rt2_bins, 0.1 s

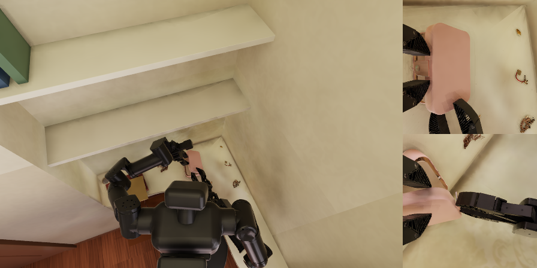R 362 -18 90, 88 43 -21, 47 -67 57, 38. L 428 44 121, 7 -39 -92, -98 -19 1, 37. Camera -134 -50 1417, 51 0 -86, 1 -100 1

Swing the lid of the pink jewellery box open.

0 128 128 127 128 129 128 165 128 128 128 128 128 128 159
